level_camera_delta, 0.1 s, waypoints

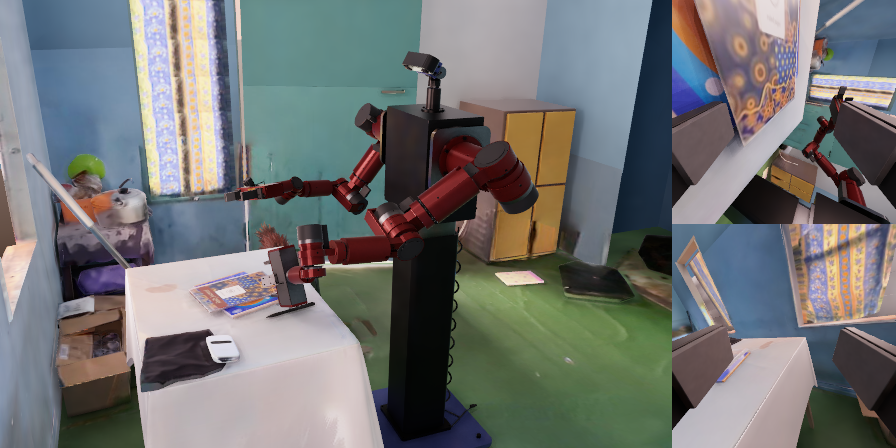R -329 587 1869, -67 -6 -74, -73 25 64, 78. L -167 680 1439, -42 42 80, -23 -91 36, 77. Camera 740, 0 34 94, 100 0 0

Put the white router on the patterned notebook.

R500500500500500500501 L506497491500501499501
